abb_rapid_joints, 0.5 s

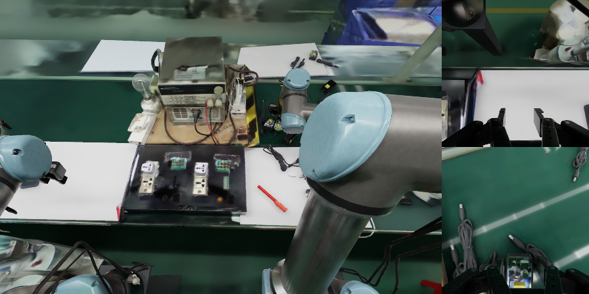R joints 84 -61 105 -151 -95 197, 669 -268 42, 27 -13 -95, -41 -91 0, 53. L joints 100 -113 125 -103 -90 10, 290 488 207, 0 1 -100, 1 100 1, 46. Camera 73 -3 755, 53 1 -85, 2 -100 0
T_ROB_R: MoveAbsJ [83.6,-60.9,105.0,-150.7,-95.3,197.4], vmax, fine, tool0;
T_ROB_R: g_MoveTo 52.6;
T_ROB_L: MoveAbsJ [99.7,-113.0,125.4,-102.5,-89.9,10.0], vmax, fine, tool0;
T_ROB_L: g_MoveTo 45.5;

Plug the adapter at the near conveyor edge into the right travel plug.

T_ROB_R: MoveAbsJ [82.0,-60.4,107.1,-153.5,-94.8,196.0], vmax, fine, tool0;
T_ROB_R: g_MoveTo 52.2;
T_ROB_L: g_MoveTo 44.6;
